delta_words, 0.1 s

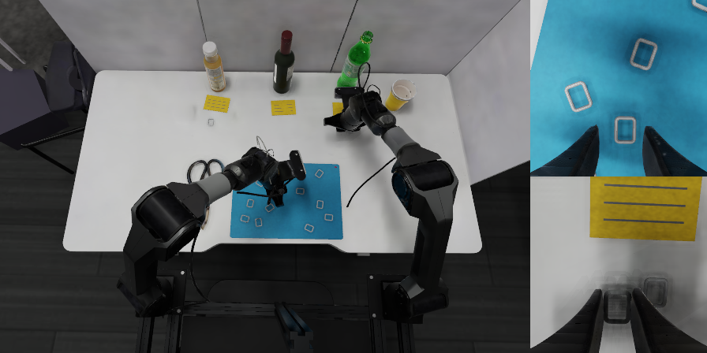R 256 883 448, 1 97 24, 100 -1 3, 19. L 49 865 246, 24 97 4, 25 -2 -97, 30. Camera 912, 1 95 30, 100 -1 0

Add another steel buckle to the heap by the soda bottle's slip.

R right 9 down 4 away 13 cw 3 close 13 L right 1 down 5 near 4 tipaway 0 open 1
